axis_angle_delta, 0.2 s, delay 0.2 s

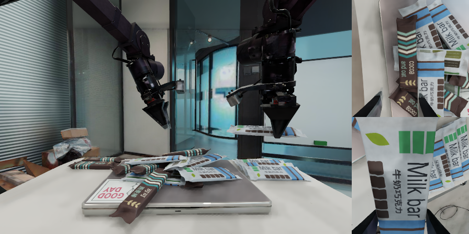R 320 -227 138, 17 -12 -98, 88 -43 21, 50. L 418 24 136, -6 -44 -90, -100 8 3, 40. Camera -34 -11 181, 100 1 -5, 1 -100 0

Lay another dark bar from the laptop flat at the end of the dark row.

right position: 0.3 -6.6 -6.7; rotation: -0.02 -0.15 0.99 24.7; gripper: 0.6
left position: -0.8 -5.2 -1.3; rotation: 0.14 0.92 0.37 1.5; gripper: 3.8
